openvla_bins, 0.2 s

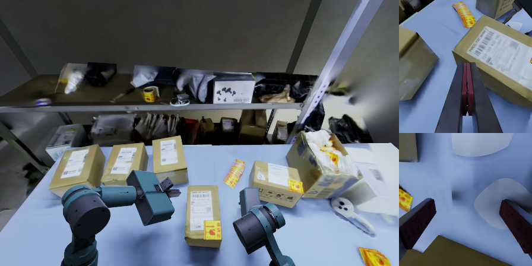R 161 304 612, -1 44 90, -2 90 -44, 66. L -78 199 542, 59 25 77, 57 55 -61, 0. Base. Camera 665, 0 -74 -68

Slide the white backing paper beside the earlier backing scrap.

132 133 123 128 128 128 195 128 128 128 128 128 128 0 128 128 128
